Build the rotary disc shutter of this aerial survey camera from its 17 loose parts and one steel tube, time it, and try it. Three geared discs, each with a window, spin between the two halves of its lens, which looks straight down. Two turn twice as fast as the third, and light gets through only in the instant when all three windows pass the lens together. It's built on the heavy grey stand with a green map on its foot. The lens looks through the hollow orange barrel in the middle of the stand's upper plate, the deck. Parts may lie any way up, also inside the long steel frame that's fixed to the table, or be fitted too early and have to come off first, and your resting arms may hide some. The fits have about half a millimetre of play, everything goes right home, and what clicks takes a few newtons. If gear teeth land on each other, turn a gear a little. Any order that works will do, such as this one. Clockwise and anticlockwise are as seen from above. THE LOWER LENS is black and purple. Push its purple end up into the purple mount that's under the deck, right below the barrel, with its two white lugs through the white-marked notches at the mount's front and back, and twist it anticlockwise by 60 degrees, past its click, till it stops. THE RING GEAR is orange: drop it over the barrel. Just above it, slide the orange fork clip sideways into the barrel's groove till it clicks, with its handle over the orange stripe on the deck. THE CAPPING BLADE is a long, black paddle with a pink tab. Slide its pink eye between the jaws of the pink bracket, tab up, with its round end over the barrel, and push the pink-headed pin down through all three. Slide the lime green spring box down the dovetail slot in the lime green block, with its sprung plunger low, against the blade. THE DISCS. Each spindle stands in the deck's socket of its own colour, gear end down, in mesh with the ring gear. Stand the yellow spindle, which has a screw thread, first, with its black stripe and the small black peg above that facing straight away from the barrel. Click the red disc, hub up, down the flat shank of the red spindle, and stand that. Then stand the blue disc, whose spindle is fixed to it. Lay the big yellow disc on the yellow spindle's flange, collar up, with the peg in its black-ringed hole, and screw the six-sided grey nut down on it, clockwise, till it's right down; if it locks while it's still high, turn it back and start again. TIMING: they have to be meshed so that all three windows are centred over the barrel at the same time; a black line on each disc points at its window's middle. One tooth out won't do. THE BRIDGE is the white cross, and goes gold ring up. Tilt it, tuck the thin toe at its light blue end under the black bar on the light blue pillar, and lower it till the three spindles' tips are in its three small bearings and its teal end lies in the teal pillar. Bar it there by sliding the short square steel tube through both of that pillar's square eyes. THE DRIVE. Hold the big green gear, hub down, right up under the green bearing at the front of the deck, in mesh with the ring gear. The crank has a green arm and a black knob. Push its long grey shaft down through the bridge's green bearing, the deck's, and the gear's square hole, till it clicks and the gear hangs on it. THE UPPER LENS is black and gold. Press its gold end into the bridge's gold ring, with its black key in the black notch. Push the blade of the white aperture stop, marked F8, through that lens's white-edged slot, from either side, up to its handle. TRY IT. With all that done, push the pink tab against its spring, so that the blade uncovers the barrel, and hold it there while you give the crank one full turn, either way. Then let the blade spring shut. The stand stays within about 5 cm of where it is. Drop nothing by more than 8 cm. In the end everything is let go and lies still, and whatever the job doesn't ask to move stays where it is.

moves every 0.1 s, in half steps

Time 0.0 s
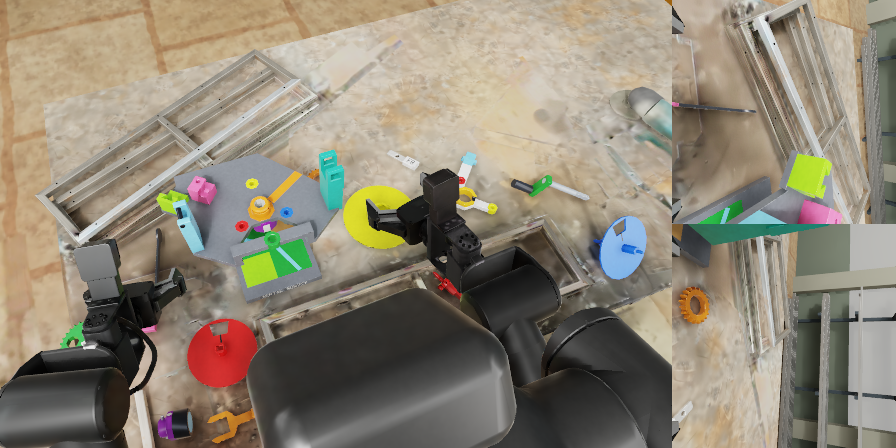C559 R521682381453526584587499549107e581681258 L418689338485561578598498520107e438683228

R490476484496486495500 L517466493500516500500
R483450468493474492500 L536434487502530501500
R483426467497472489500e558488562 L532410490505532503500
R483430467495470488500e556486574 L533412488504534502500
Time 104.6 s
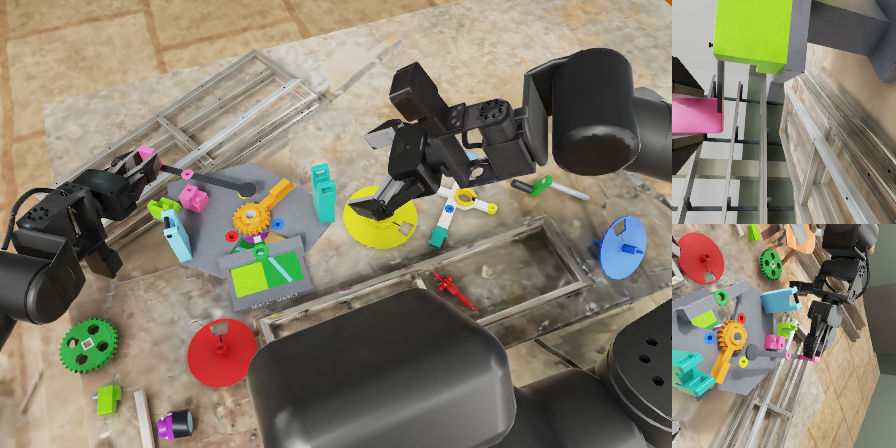C559 R501639352420558518521499598106e623608315 L418667382534528590406509533027e390637250

L513510500505504503490
L513508500504504502490
L511508501504504502490
L511508501505506503490
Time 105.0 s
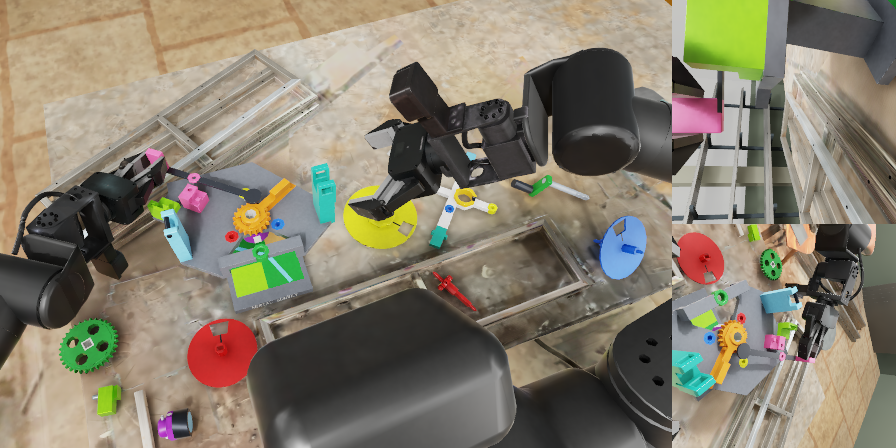C559 R501639352420558518521499598106e623608315 L420669382536526590407506536027e391639250

L511510501503504504490
L506506501
hold
hold
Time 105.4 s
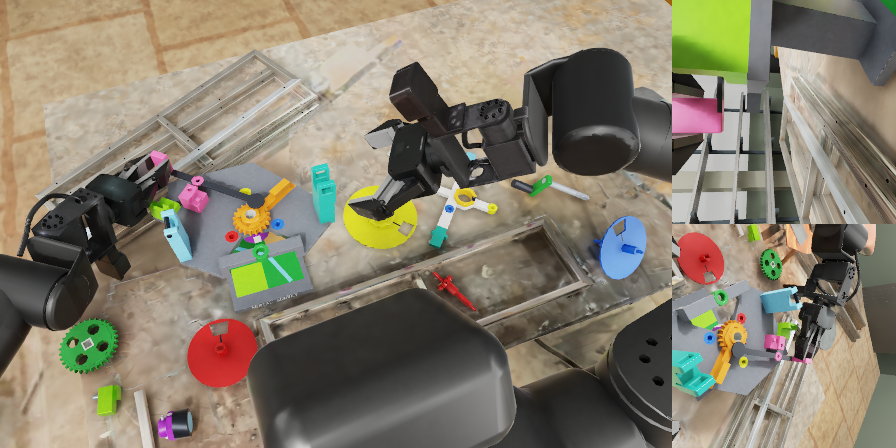C559 R501639352420558518521499598106e623608315 L421670382537526589407505537027e391640250

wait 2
L501496498
L500496496503498499490
L499498493
L499500493
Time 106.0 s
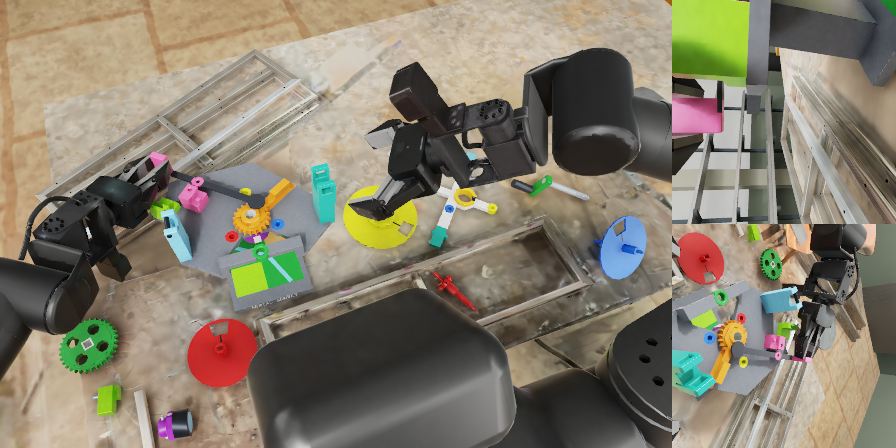C559 R501639352420558518521499598106e623608315 L421670381536525590407505536027e391640249

L498498495
L497498496
L497496496
L497494496
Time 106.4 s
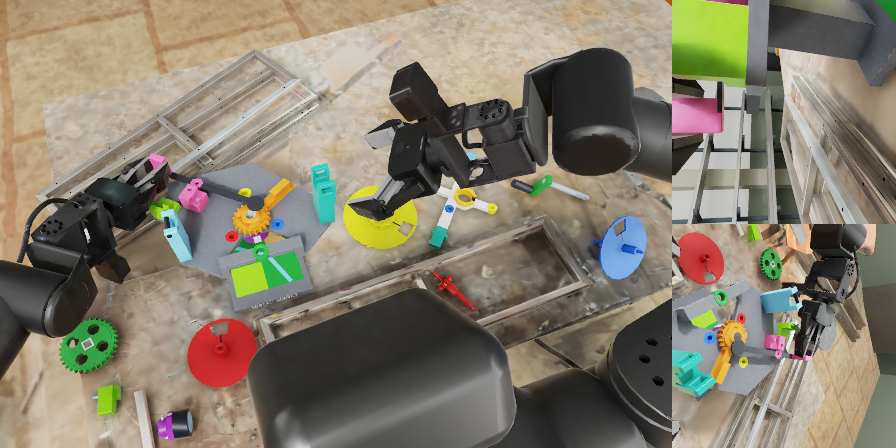C559 R501639352420558518521499598106e623608315 L421670381536525590407504536027e390640249

L497498496
L499502497
L498500495
L497498492
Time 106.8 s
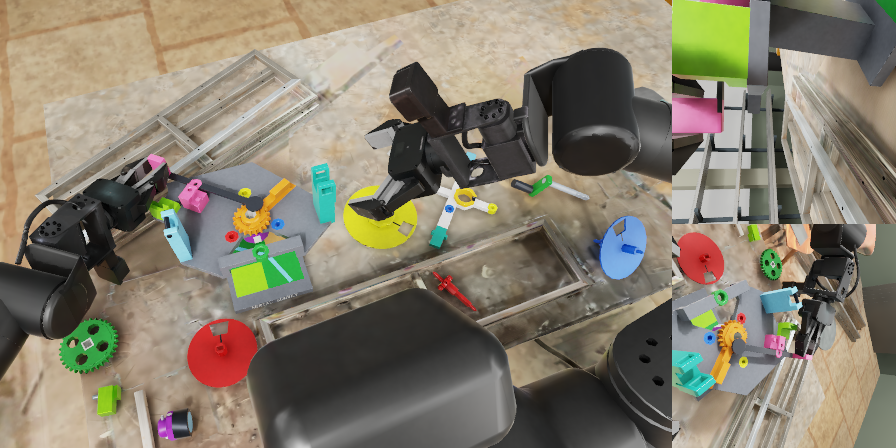C559 R501639352420558518521499598106e623608315 L421670380536525590407504536027e390639248

L498498495
hold
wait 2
L498498495
L497498489
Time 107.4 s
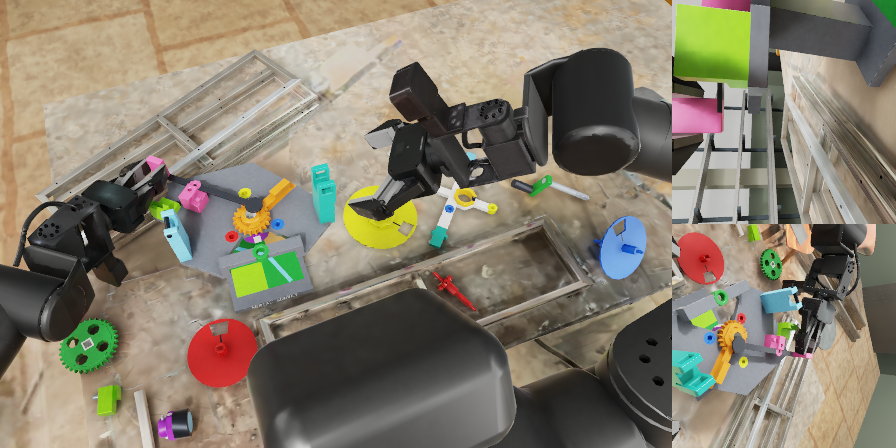C559 R501639352420558518521499598106e623608315 L420670379536525590407504536027e390639247

L495498488
L495498488502500501490
L495498488
L495498488
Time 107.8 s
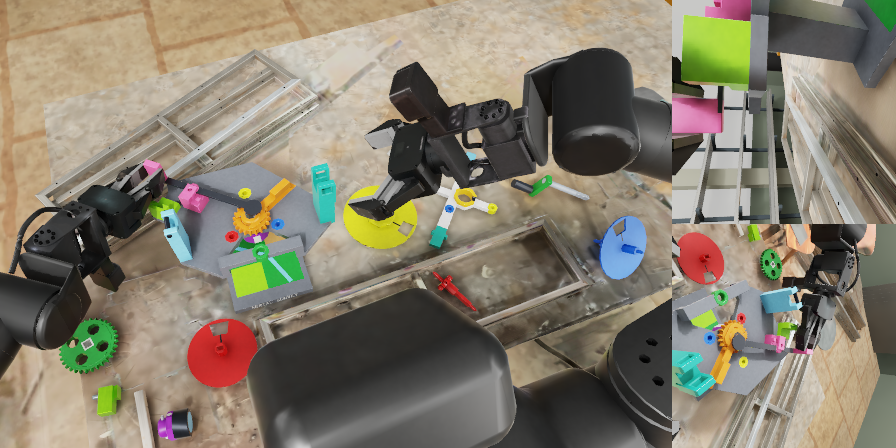C559 R501639352420558518521499598106e623608315 L420670377536525590407504536027e389639245

L497498494
L497498496
hold
hold
L499500506495506502490
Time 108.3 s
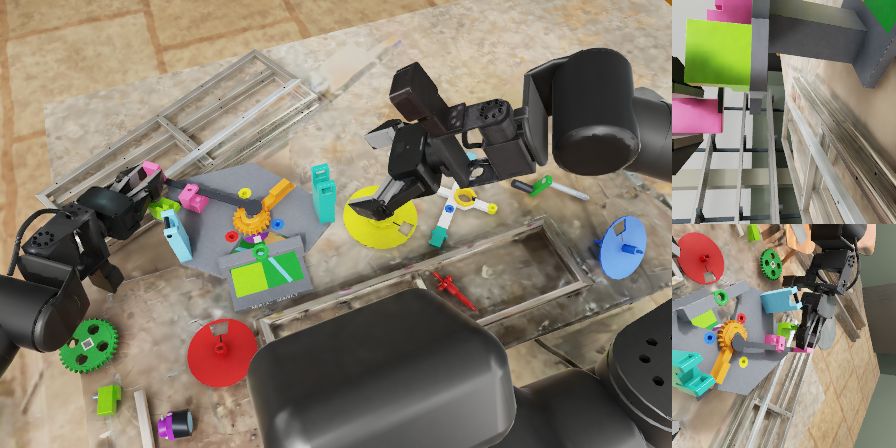C559 R501639352420558518521499598106e623608315 L420670376537525590407504537027e389638245

L502498513489512503490
L499498511492508503490
L495496506
L496500500
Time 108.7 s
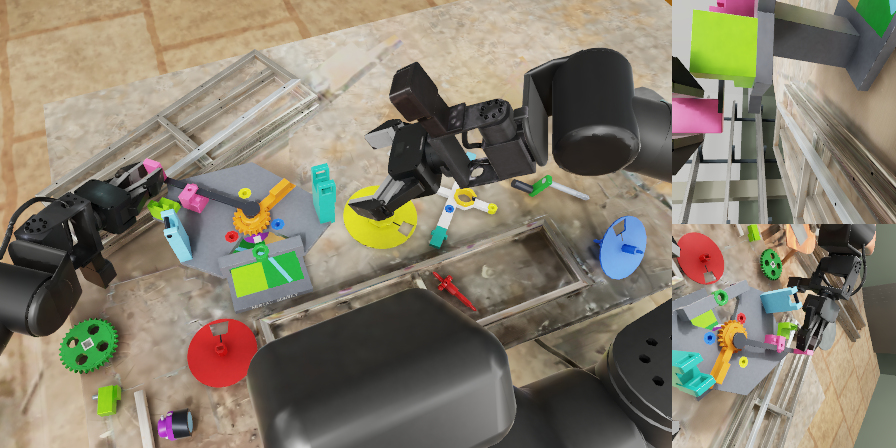C559 R501639352420558518521499598106e623608315 L419670378540530587409505541027e389637247

L501502498
L504500497
L505498496
L501496498
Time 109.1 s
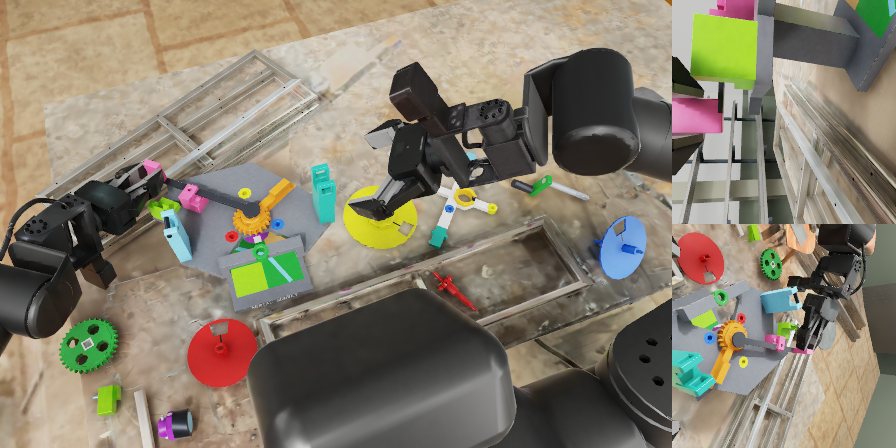C559 R501639352420558518521499598106e623608315 L420670377540530587409504541027e389637247

L498494499
L496496500
L496498500
L497498496
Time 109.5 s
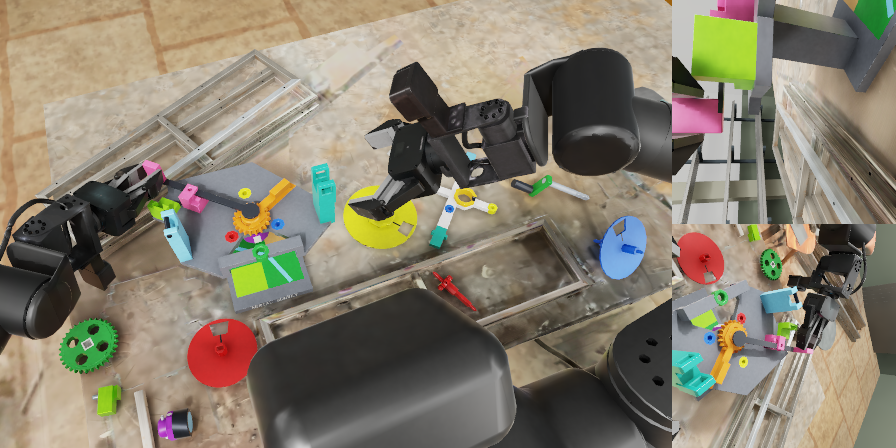C559 R501639352420558518521499598106e623608315 L419670377540530586409505541027e389637246

L498498495
L498498495
hold
hold
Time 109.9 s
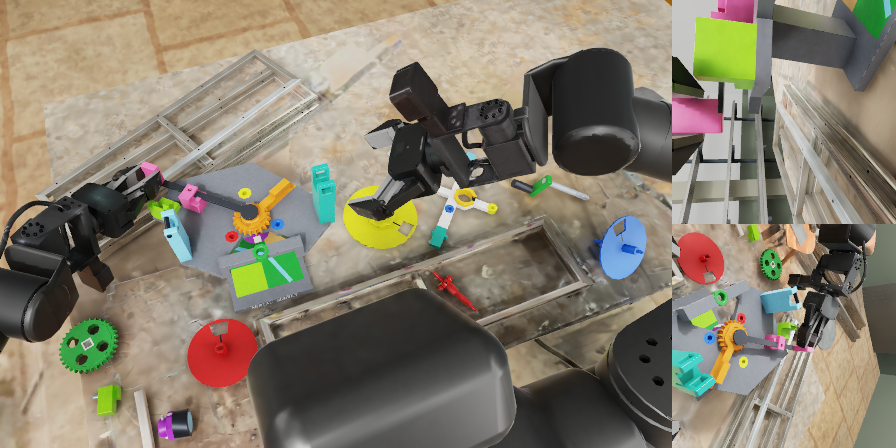C559 R501639352420558518521499598106e623608315 L419670376540530587409504541027e388636245

hold
L502498501501500498516
L502498501501500498516
L500500500500500500513
hold
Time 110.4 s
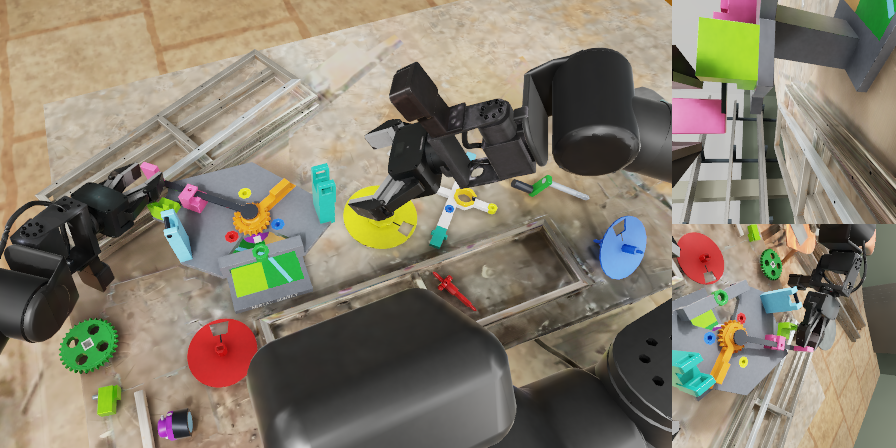C559 R501639352420558518521499598106e623608315 L419669376540529587409505541041e388636245

hold
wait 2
L491494482
L482486461
L477484452
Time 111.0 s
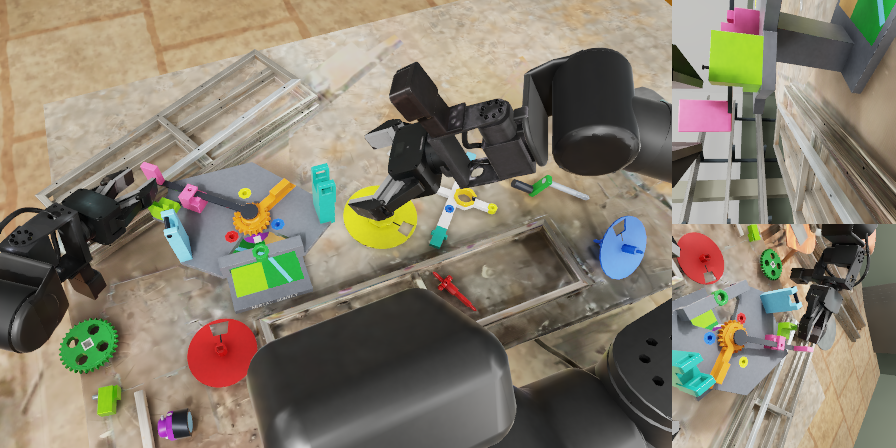C559 R501639352420558518521499598106e623608315 L416668371540530587409505541042e387634240

L479484453
L502454449493490496500
L523426447486480493500
L542406445487480491500
